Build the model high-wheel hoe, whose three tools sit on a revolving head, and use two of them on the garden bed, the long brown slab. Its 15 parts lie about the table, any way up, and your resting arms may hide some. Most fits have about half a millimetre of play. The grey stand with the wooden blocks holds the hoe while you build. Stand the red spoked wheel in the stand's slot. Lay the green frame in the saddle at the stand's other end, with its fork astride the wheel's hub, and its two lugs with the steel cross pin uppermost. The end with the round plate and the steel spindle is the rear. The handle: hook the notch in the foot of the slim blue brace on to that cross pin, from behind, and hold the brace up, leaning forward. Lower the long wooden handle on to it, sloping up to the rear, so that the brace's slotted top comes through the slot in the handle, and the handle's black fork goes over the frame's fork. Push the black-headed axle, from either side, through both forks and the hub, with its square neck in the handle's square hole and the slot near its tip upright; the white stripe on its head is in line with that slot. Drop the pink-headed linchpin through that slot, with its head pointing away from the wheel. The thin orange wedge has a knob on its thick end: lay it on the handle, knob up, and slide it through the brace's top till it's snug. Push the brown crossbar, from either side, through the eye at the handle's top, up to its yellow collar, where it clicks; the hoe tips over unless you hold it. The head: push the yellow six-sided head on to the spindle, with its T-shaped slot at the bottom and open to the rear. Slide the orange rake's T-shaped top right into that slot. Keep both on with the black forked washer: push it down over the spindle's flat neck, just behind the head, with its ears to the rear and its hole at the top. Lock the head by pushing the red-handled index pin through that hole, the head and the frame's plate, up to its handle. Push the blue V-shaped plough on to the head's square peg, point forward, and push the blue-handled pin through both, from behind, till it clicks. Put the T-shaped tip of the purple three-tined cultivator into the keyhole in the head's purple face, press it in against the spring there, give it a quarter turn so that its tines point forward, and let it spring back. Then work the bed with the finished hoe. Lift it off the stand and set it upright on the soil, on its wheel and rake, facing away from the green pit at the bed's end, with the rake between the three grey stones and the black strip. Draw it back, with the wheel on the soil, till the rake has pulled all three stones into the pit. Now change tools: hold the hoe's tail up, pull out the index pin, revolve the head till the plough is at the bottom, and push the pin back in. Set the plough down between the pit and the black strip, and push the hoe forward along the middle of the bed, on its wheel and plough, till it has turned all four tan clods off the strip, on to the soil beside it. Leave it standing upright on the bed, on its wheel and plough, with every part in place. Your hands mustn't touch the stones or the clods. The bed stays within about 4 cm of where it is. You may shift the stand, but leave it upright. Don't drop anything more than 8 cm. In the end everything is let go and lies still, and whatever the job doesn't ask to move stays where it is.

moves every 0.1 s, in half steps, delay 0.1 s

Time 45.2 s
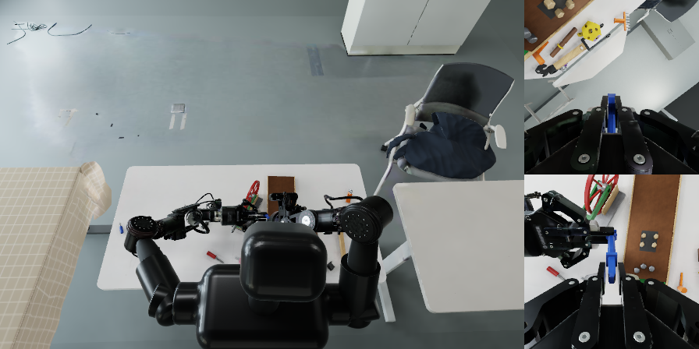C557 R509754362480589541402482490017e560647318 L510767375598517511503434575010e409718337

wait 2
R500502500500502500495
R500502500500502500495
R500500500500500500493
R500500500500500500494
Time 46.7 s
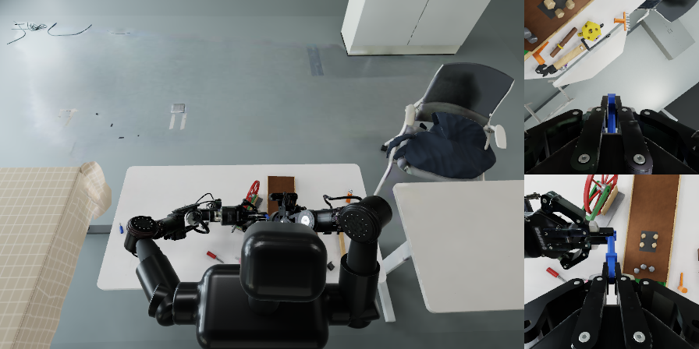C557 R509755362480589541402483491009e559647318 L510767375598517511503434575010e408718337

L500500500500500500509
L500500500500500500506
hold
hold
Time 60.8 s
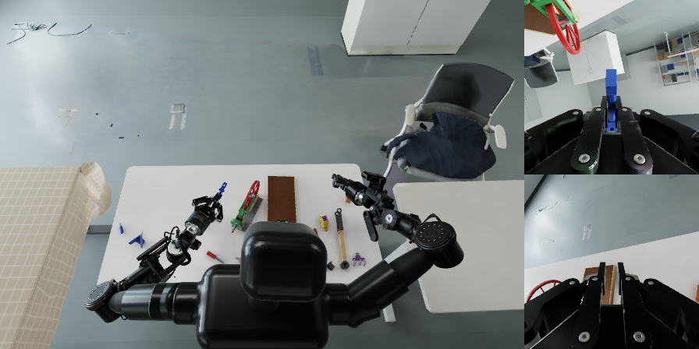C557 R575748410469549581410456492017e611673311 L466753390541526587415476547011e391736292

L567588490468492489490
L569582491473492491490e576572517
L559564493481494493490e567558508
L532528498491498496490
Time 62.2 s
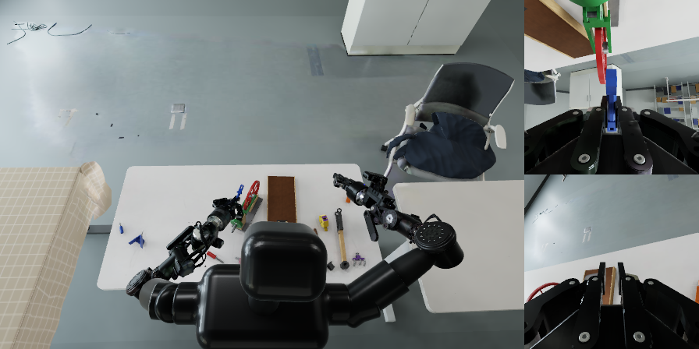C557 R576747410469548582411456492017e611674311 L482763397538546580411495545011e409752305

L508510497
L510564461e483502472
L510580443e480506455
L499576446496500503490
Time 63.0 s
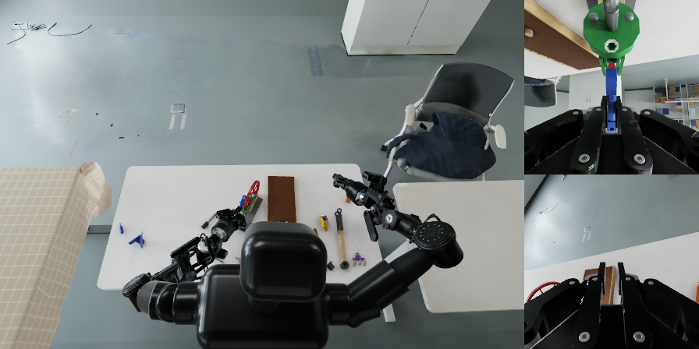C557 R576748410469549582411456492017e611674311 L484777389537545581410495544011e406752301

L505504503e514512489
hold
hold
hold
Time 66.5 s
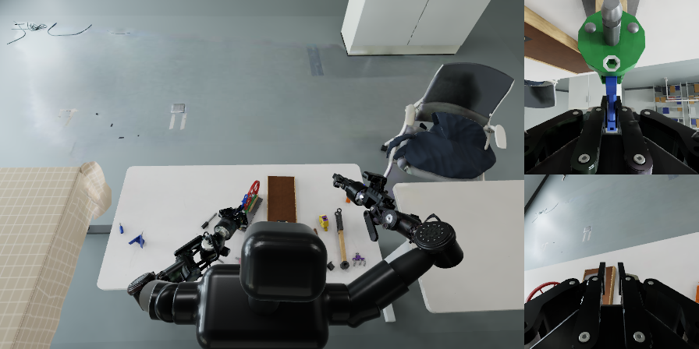C557 R576748410469549582411456492017e611674311 L485782393537545581410495544010e409753302

L505506504
L505508504
L504504502e511510490
Le511510490
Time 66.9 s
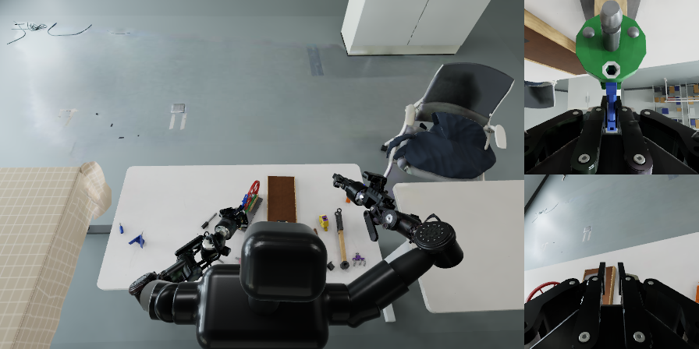C557 R576748410469549582411456492017e611674311 L486783394537544581410495544010e410754302

hold
hold
hold
Le486484520
Le473468542
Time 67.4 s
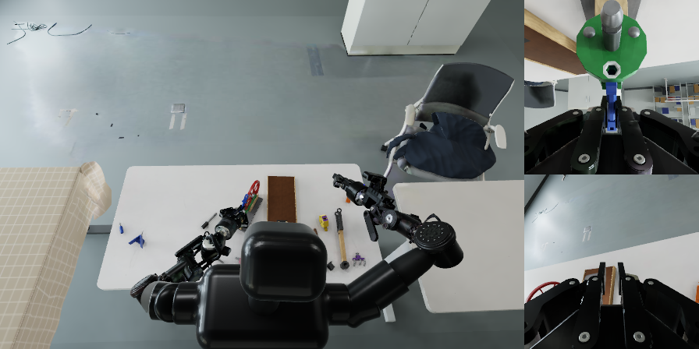C557 R576748410469549582411456492017e611674311 L486783394537544582410495544010e411754302

Le468458551
hold
hold
hold
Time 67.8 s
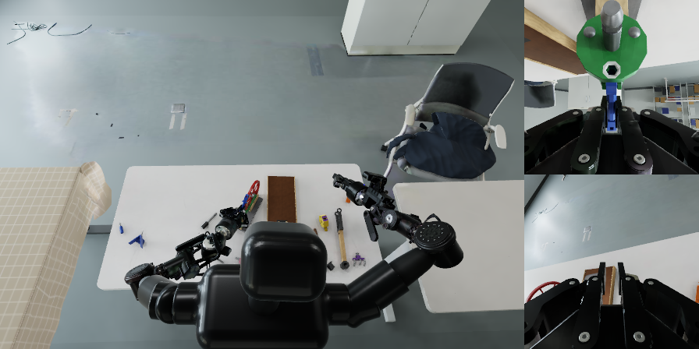C557 R576748410469549582411456492017e611674311 L486783394537544581410495544010e407749309

hold
L499500497505500498490
L499496497512500494490
L497496496515500492490
L497496496517502493490e507522459
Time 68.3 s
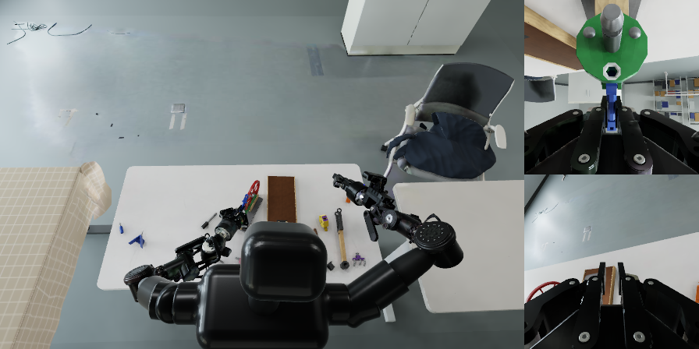C557 R576748410469549582411456492017e611674311 L486783394539538584410495544010e406749307

L499498497509500495490e509520467
hold
hold
hold
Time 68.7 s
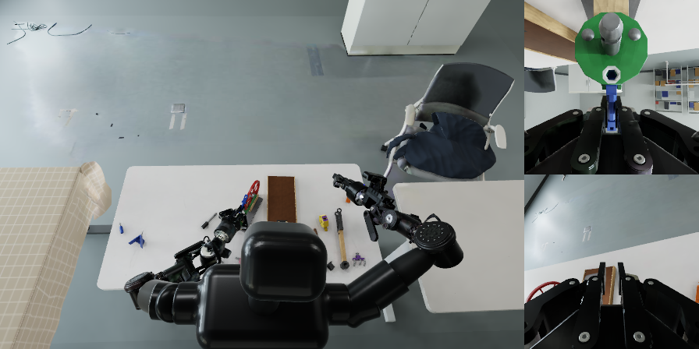C557 R576748410469549582411456492017e611674311 L486782394540533586410495544011e407752303

hold
R506524478492498494516
R512550457484498488516
R518568440478500485510
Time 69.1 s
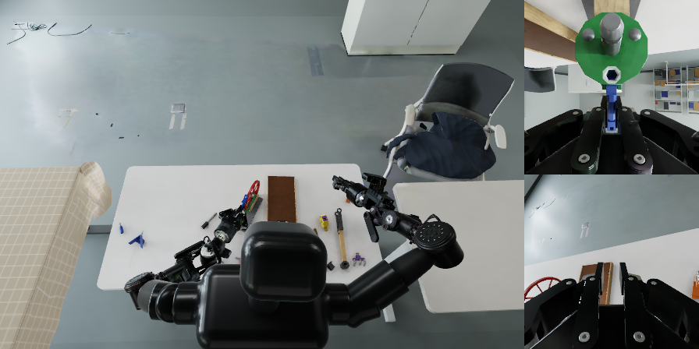C557 R577751407470553579409459493026e611674311 L486782394540533586410495543011e407752302

R520574432477498484500
R520578427475498483500
R520578427473498482500
R517580428473498482500
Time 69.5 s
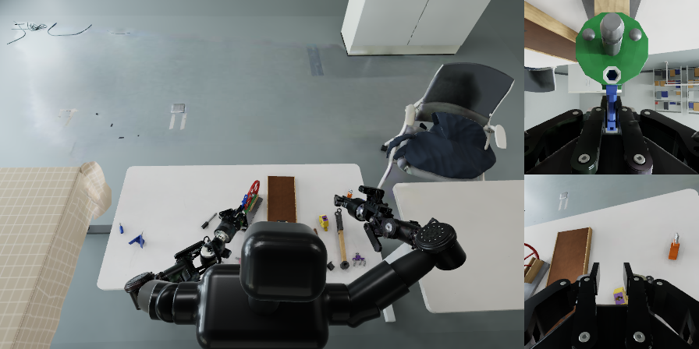C557 R581768393477569569405470498031e611673310 L486782394540533586410495543011e407752302

R519582429476498482500
R521582425474498481500
R520582423473498482500
R518580426475498483500
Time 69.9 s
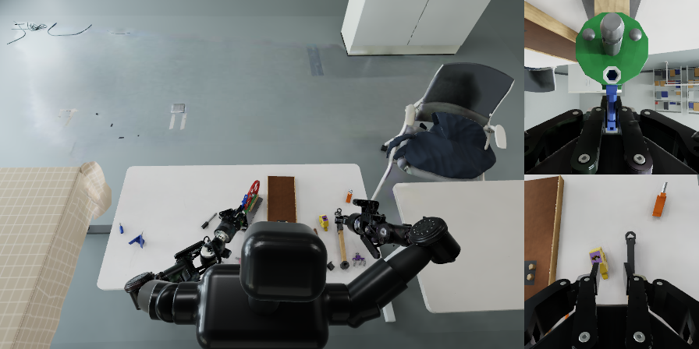C557 R586785378486583554401483501031e609675315 L486782394540533586410495543011e407752302

R520580427475498483500
R514566438478498485500
R513554451482498487500
R508538464486500491500
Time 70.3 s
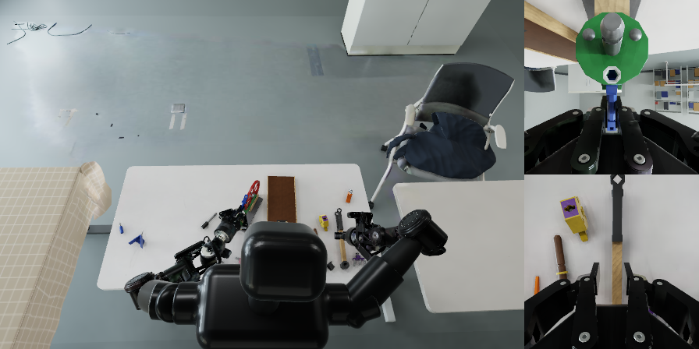C557 R589800365496592540400495501031e606679322 L486782394540533586410495543011e407752302

R509530473490500493500
R504516487
R500504496
hold
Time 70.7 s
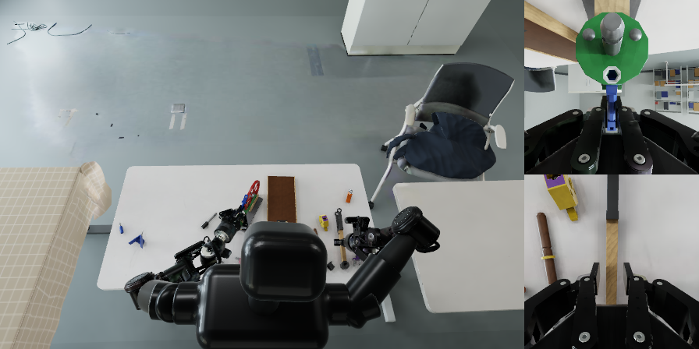C557 R591805360500594534400499501031e604682325 L486782394540533586410495543011e407752302

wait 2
R500514504
R500526509
R502530505
R501518503
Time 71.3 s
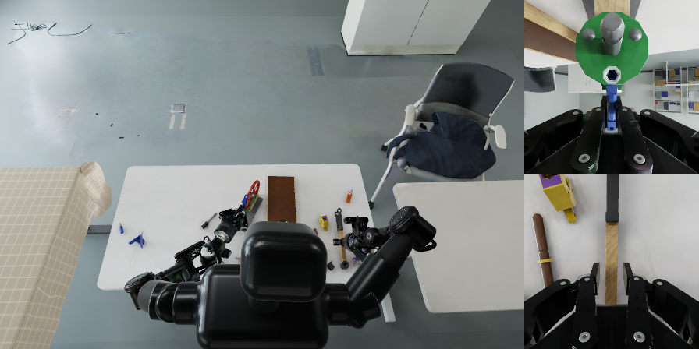C557 R591808361500594535400499501031e603684327 L486782394540533586410495543011e407752302

R499514502
R498514504
R501516503
R501516503
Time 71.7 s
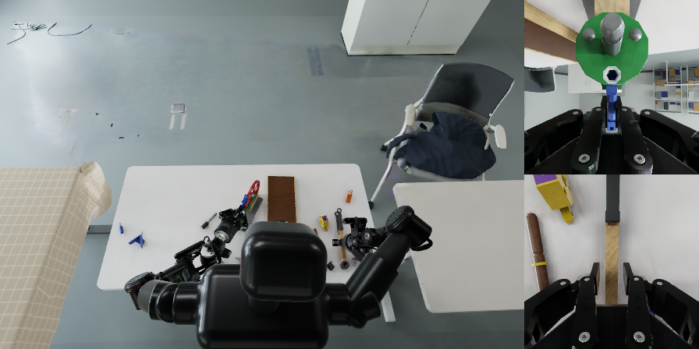C557 R591811362500594534400499501031e603687329 L486782394540533586410495543011e407752302

R500514504
R498514504
R499510502
R500506500
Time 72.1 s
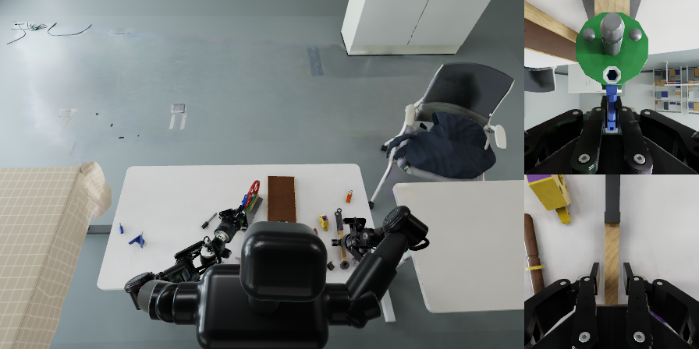C557 R591814363500594534400499501031e602690330 L486782394540533586410495543011e407752302

hold
hold
hold
R500500500499500502469
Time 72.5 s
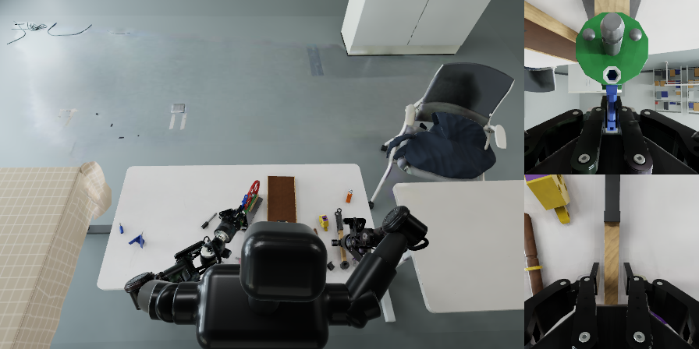C557 R591814363500594534400499501031e602690330 L486782394540533586410495543011e407752302

R500500500499500502469
R501500498500502500482
R501500498500502500485
R501500498500500500485
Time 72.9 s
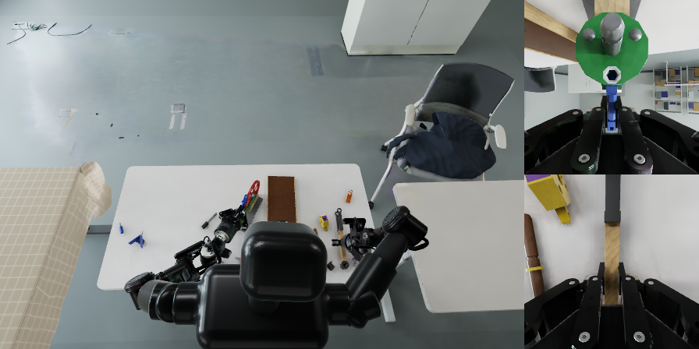C557 R590814363499594534400499501017e602689330 L486782394540533586410495543011e407752302

R503500499500500500485
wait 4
R501470498
R501442498
R484418532505508509490
R470410557507514517490
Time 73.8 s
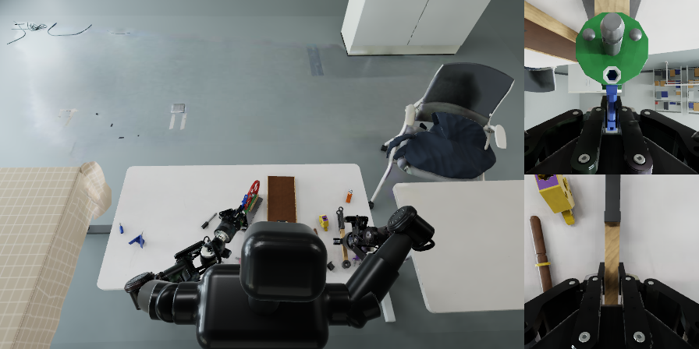C557 R590807363499594534400497503017e603684327 L486782394540533586410495543011e407752302

R453410575513514524490
R444414575514514527490
R437422576515510525490
R429428577515508525490
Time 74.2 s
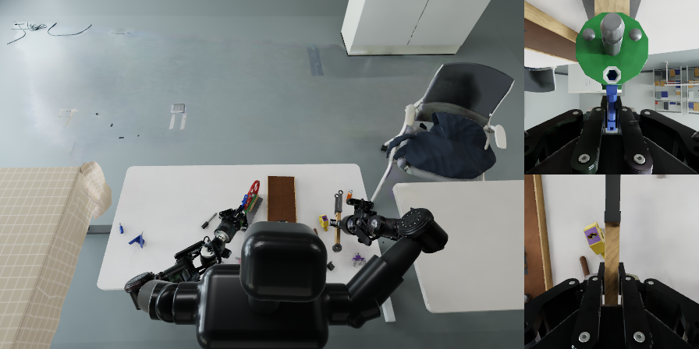C557 R580789376487590541403480513017e605676321 L486782394540533586410495543011e407752302

R420440574513506524490
R413446574513504524490
R404458565512504526490
R401470559509506527490
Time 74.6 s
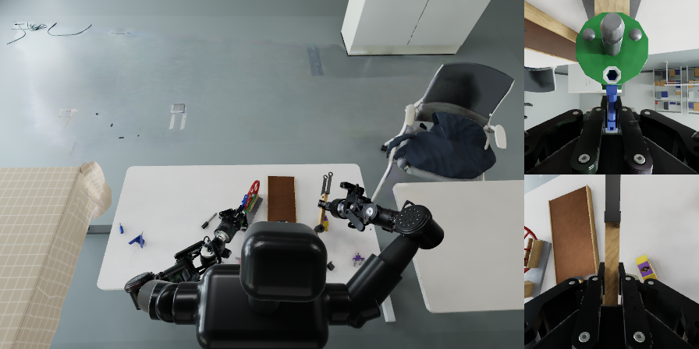C557 R563777392473582550409461515017e602675323 L486782394540533586410495543011e407752302

R393478551505506531490
R390480544502506537490
R389476531500506542490
R388468519498504546490
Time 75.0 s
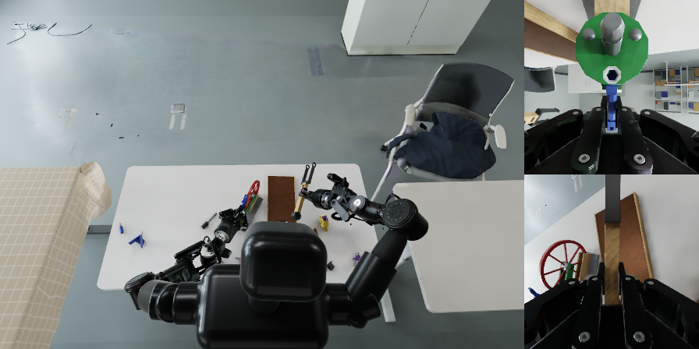C557 R541771402456572554423439518017e597679330 L486782394540533586410495543011e407752302

R390456507496500549490
R393446497495498551490
R395444492492498554490
R393446488489500555490
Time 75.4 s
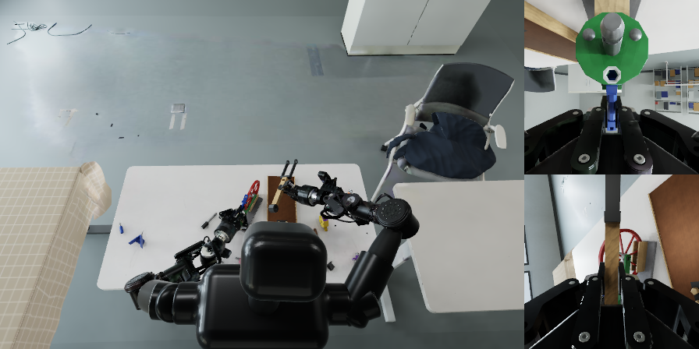C557 R518760404433553553450416521017e596686333 L486782394540533586410495543011e407752302

R400460491479508557490
R402470495471512559490
R420488499467518555490
R433502501461520552490
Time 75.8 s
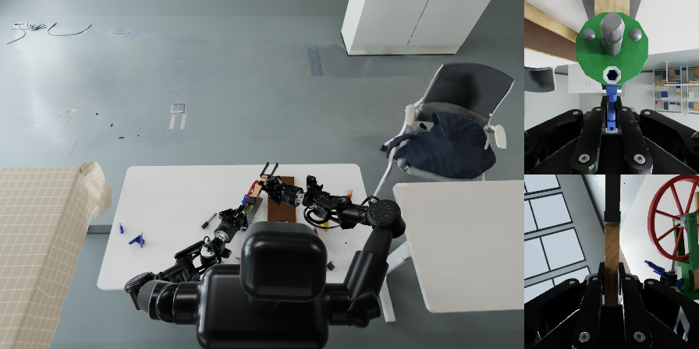C557 R498751403420529552491408538017e592696337 L486782394540533586410495543011e407752302

R447516503458522546490
R454524502458522542490
R465528494467516531490
R473530487476510522490
